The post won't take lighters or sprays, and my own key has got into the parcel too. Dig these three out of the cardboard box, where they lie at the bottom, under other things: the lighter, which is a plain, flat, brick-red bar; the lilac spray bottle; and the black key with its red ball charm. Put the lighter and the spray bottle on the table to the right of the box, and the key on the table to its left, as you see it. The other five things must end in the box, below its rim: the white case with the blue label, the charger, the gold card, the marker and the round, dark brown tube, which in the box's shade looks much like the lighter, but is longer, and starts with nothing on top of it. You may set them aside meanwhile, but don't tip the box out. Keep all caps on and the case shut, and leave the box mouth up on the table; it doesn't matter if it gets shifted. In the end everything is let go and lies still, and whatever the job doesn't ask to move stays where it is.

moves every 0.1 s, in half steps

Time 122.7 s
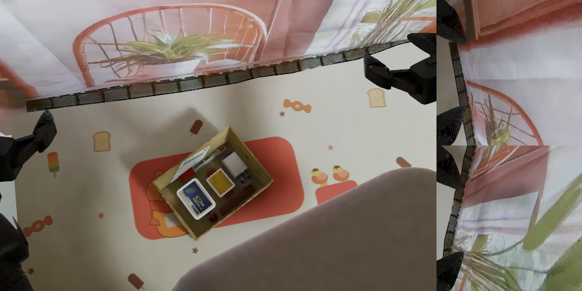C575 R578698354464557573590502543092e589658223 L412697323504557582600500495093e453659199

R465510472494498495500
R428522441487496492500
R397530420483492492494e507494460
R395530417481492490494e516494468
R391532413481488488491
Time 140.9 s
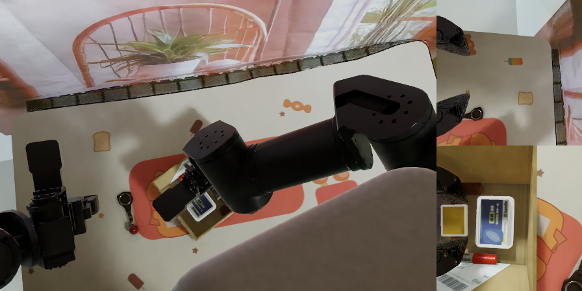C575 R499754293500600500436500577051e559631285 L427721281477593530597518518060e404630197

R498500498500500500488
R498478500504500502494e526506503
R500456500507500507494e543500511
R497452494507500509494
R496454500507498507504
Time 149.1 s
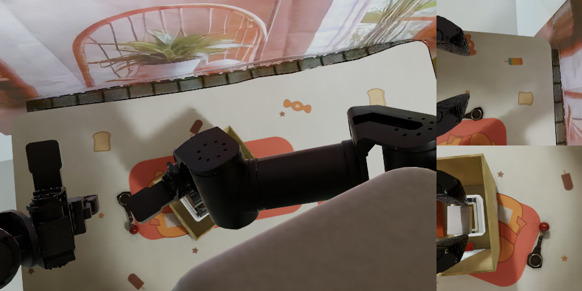C575 R486744285490599494445499583046e563639278 L427721281477593530597518518060e404630197

R497504492498500500507
R499502494
R499502494
R502476496
R504452496498502500500
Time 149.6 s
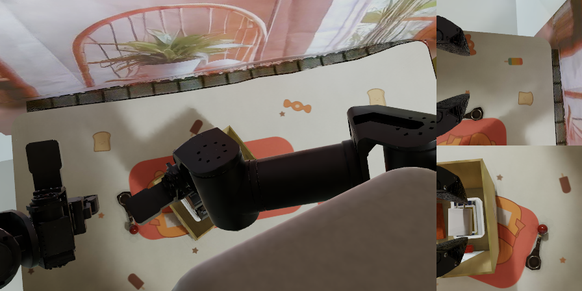C575 R486741285490599494445500584053e564640277 L427721281477593530597518518060e404630197

R511458511502526504500
R517476514501548506500
R524498503497556506494
R518508498497556506494
R520512500497556506490
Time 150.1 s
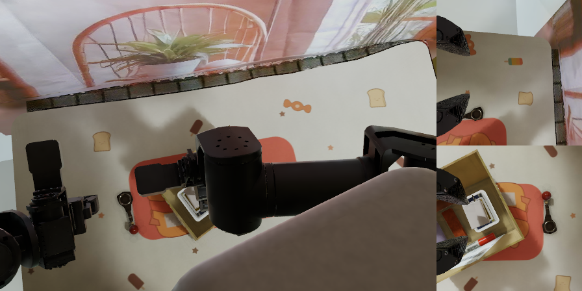C575 R491737290485599502485496599047e569646270 L427721281477593530597518518060e404630197

R518512500497556506493
R516512500497556506492
R516512500497558508495
R520512500497558508493
R520514500497558506495
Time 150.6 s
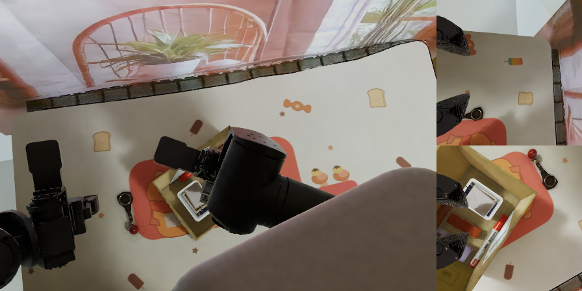C575 R496739293483598512536495593037e568655251 L427721281477593530597518518060e404630197

R520514500497558506493
R520514498497558508495
R526512505497558506494
R523510511497558506500
R518508504498538504500
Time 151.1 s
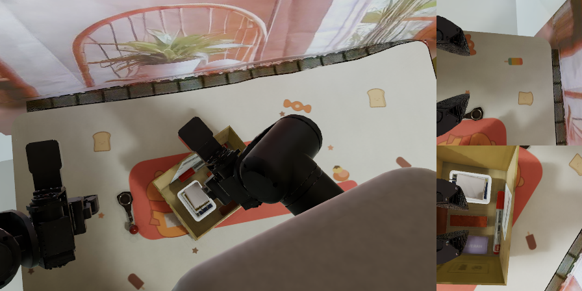C575 R501742296486597519575498566030e567657242 L427721281477593530597518518060e404630197

R510508497498512502500
R499502494
R498500496
R496500496
R496502496
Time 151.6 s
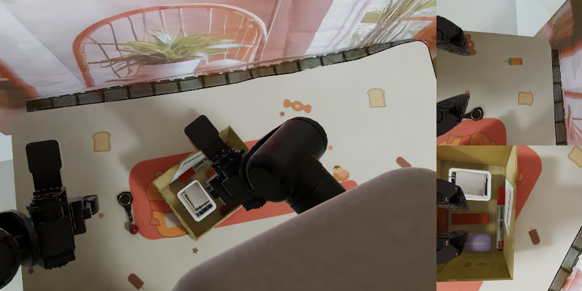C575 R502742296486597520577498564029e568658241 L427721281477593530597518518060e404630197

R498502496
hold
hold
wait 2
R500520500494500495500
R500540500491500491500
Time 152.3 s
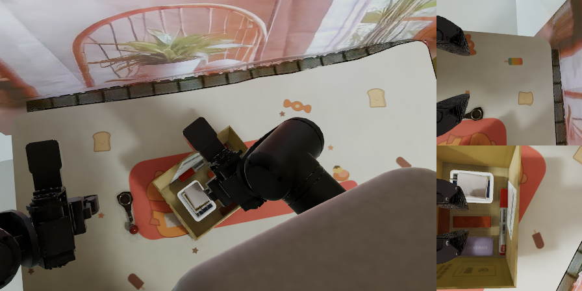C575 R501745294487598516577499564029e568657243 L427721281477593530597518519060e404630197

R501544508493500491500
R501540510495500493500
R501530506
R499522506
R500516504e509494523
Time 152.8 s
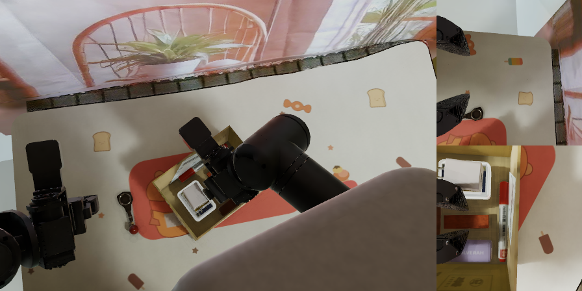C575 R501754295490599512577499564029e565655250 L427721281477593530597518519060e404630197

R502512504e513494526
R509506509502500498494
R505500507502500498494
R502498504500500500488
R500498502500500500488e512494519
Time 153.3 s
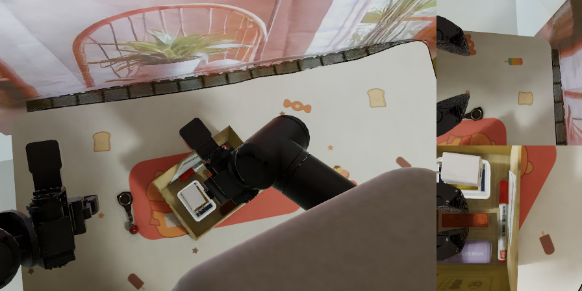C575 R501755295490599512577500564022e567654253 L427721281477593530597518519060e404630197

R502498504500500500488e513492524
R509500509502498498494
R502478502504500500494
R498456498504500502494
R496452496503500506504
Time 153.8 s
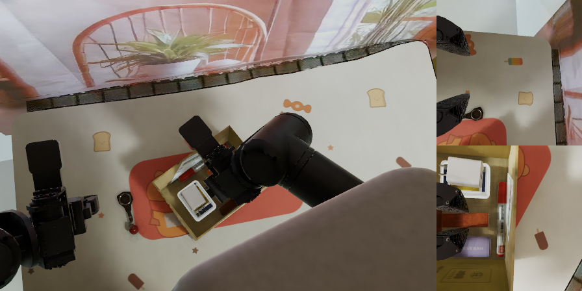C575 R501749296490598516577498564022e570654254 L427721281477593530597518519060e404630197

R498456496503500506500e537498508
R501476492e526496515
R500494498
hold
hold
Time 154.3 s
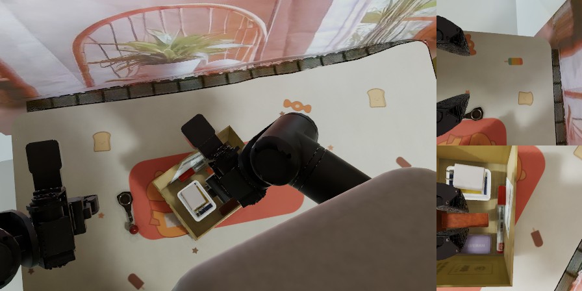C575 R501745296488598517577498564022e574654254 L427721281477593530597518519060e404630197

hold
hold
hold
hold
hold
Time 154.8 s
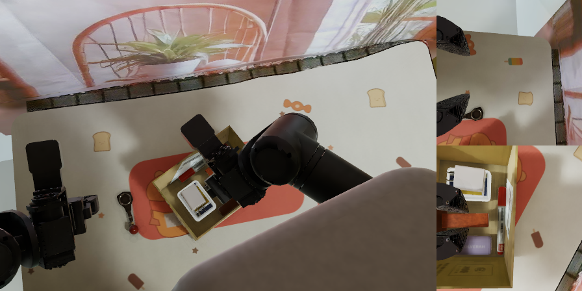C575 R501745295488598517577499564022e575654254 L427721281477593530597518519060e404630197

hold
R500470500504500502500
R500440502509500507500
R506406503513502514500
R520388504515504514500
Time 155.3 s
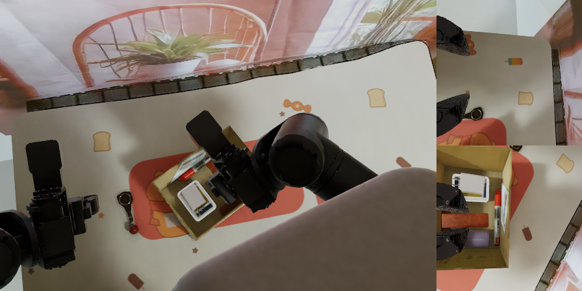C575 R502730297483596524577498563022e582655251 L427721281477593530597518519060e404630197

R564424520509510511500e594490487
R605468528501516510500e617478495
R641496538500518502500
R629496533498518504500
R620520528494516499500
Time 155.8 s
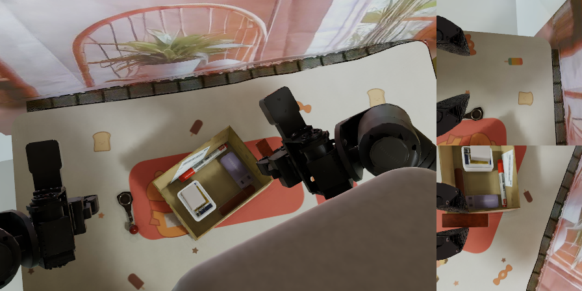C575 R529724304480594527585503552022e604650248 L427721281477593530597518519060e404630197

R616540527492516497500
R571584514485510488500
R532618504480506478500
R495614493482500484500
R496598498489500491500
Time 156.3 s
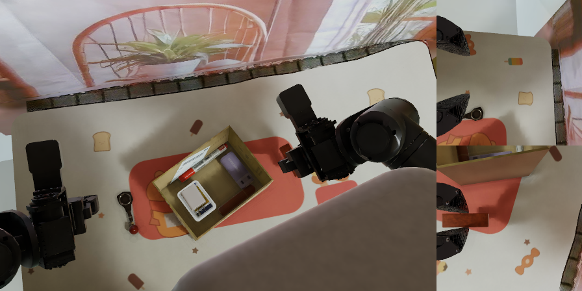C575 R541747307492598516589499546022e602650253 L427721281477593530597518519060e404630197

R502570502495500493500
R500548496
R498522500500500500514
R500508498500500500512
R496500500500500502509
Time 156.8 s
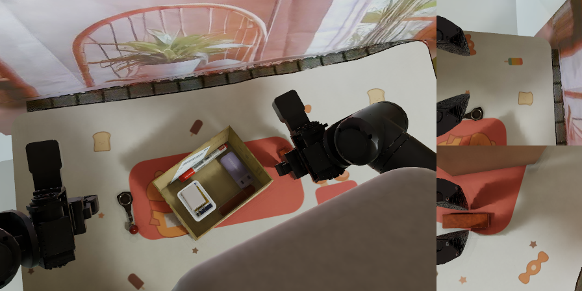C575 R542755307494599515589498546032e598650255 L427721281477593530597518519060e404630197

hold
R498474498
R498446496
R498412500509500509500e537500462
R498390502516498516500e559494444
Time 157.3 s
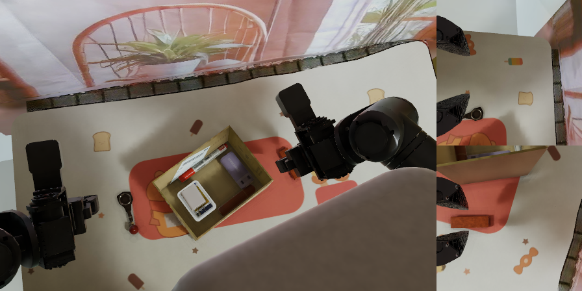C575 R541741307490598519588500547033e602650251 L427721281477593530597518519060e404630197

R477390491518496518500
R451398488520492516500
R408442473515488506500
R383482466509486495500
R362500458505482493500
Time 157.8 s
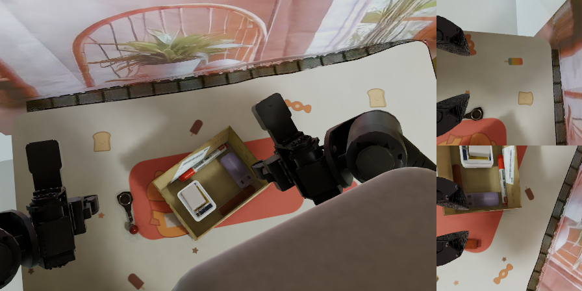C575 R522726302484594530584497554033e598653245 L427721281477593530597518519060e404630197

R367502468507482489500
R410540476507488473505
R448574484509494459505
R483576490507498460500e414494526
R497560494503500470500e440490527
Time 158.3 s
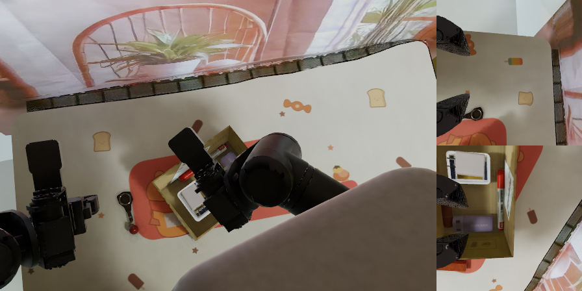C575 R507738298507593536577472558037e572656250 L427721281477593530597518519060e404630197

R508532503504500484500
R500510498
hold
hold
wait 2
R505520509501502492500
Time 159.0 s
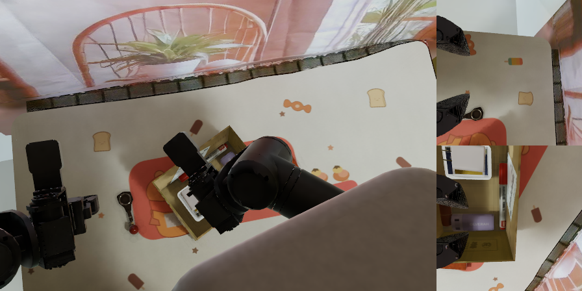C575 R508742299513592537575467557037e569655252 L427721281477593530597518519060e404630197

R510540517500504486500
R510544519499502488500
R510540519501500490500
R511532513
R505524509
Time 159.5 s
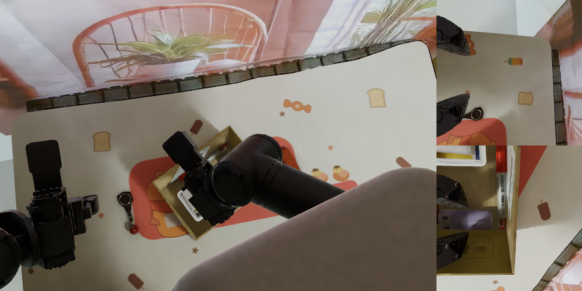C575 R510752303520591537573461556037e562652256 L427721281477593530597518519060e404630197

R503516506
R504510504
R500504502500500500494
R500500502500500500494e506494517
R498498500500500500488e506492519
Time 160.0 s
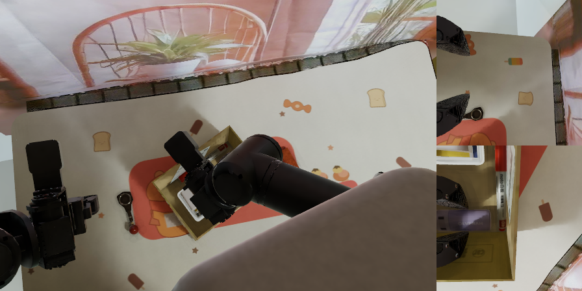C575 R510754303520591537573461556035e562652258 L427721281477593530597518519060e404630197

R504498504502500500488
R502498502500500500494
R500500500500500500494
R491478493500498504494
R483456488501498508504
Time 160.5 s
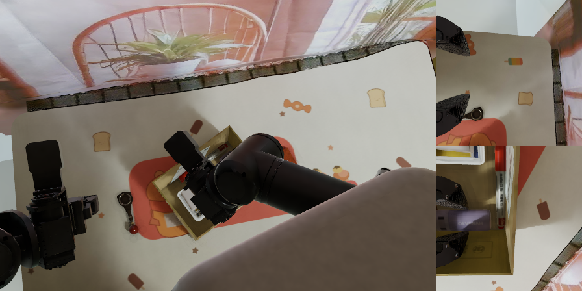C575 R510750303519591538573462556034e564651259 L427721281477593530597518519060e404630197

R482452486501498508500
R484458484499498508500e527500507
R491476491e519496512
R500492504
hold
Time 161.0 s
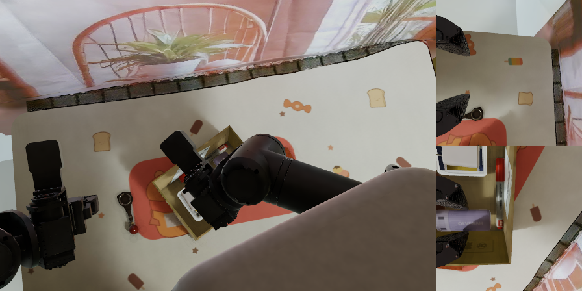C575 R507744301514591538574465557035e569652260 L427721281477593530597518519060e404630197

hold
hold
hold
R496472498497500510500
R493444495495498522500
R494410497494498536500
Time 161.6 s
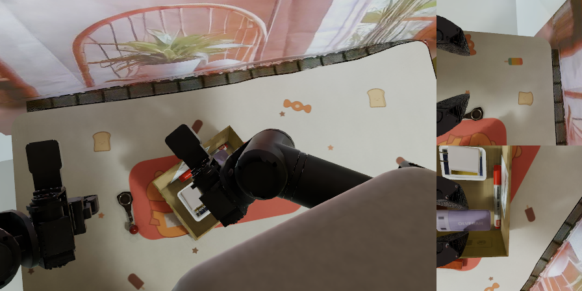C575 R506736300504593535577475559035e577652260 L427721281477593530597518519060e404630197

R497392492491498543500
R546418503494506536500
R594454509493512523500
R624486508495516511500
R623494512495518507500
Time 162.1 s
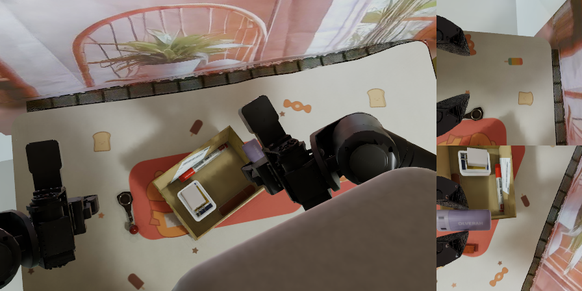C575 R523721302484594531585497553035e606647255 L427721281477593530597518519060e404630197

R624506510493516505500
R625510516496516504500e583460457
R608544525495512489500e531486479
R589576530493510477500
R566594536491506471500
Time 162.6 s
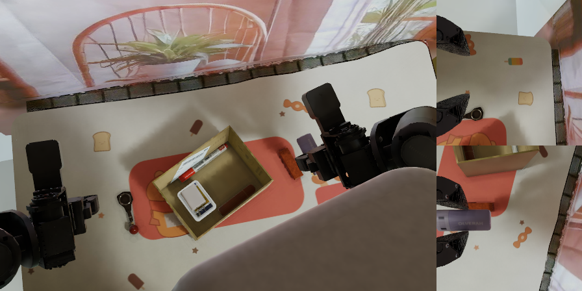C575 R551733308496596527590492543035e617642252 L427721281477593530597518519060e404630197

R558598541492504467500
R539588531495502477500
R526578521497500490500
R517558512
R509542505
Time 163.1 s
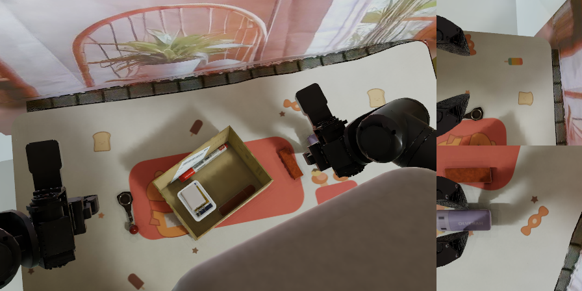C575 R559752314509597524589481542035e607645258 L427721281477593530597518519060e404630197

R502520502500500498514
R500506500500500498514
R496498502500500500511
R500500500
R496480496
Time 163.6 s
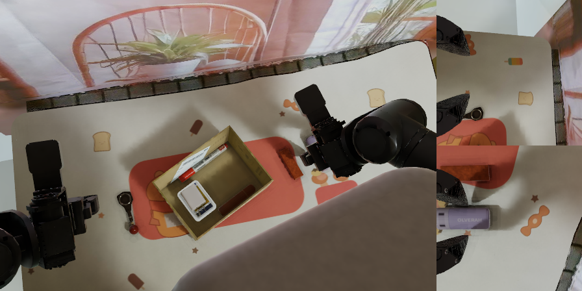C575 R559753314510597524589480542047e607645258 L427721281477593530597518519060e404630197

R493460491
R504434496501500510508
R520420500502500518508e566474469
R545412515505502525518e593454462
R548410518506502533514
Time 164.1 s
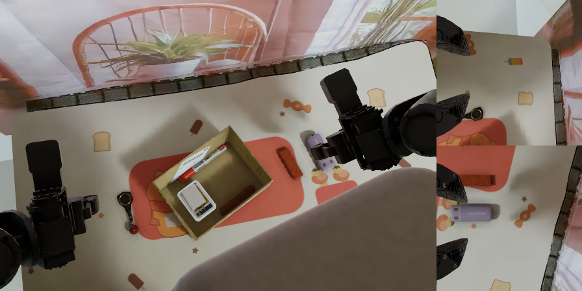C575 R562734315495596526591494542060e620638253 L427721281477593530597518519060e404630197

R558416521507502529519
R553426514505502527513
R536450506504500519512
R528470501503500508507
R507488495
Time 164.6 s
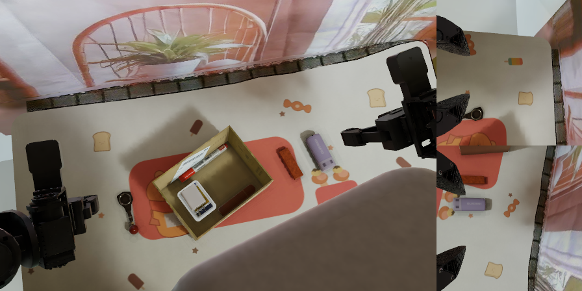C575 R572720319478593530591508541079e637623248 L427721281477593530597518519060e404630197

R504498496
R498502496
hold
hold
hold
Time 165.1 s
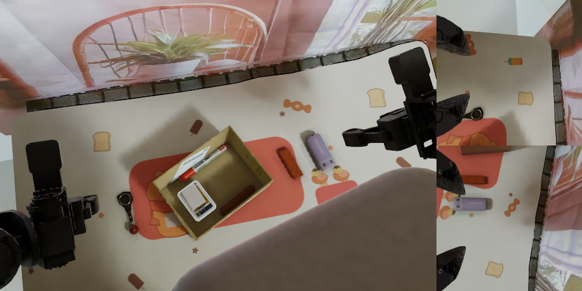C575 R572720319478593530591508541079e637622248 L427721281477593530597518519060e404630197

hold
hold
hold
hold
hold
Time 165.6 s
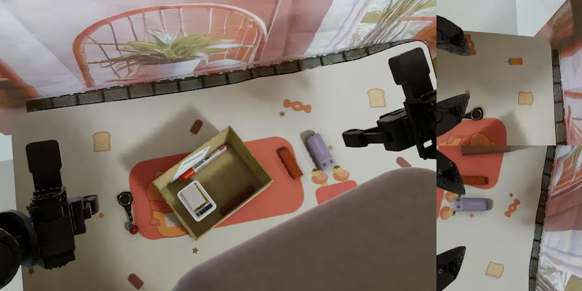C575 R572720318478593530591509541079e637622248 L427721281477593530597518519060e404630197

hold
hold
hold
hold
hold
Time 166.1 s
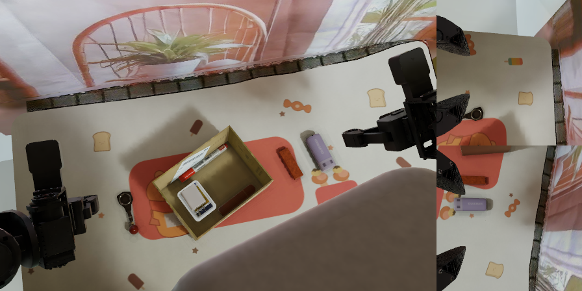C575 R572720318478593530591509541079e637622248 L427721281477593530597518519060e404630197

done
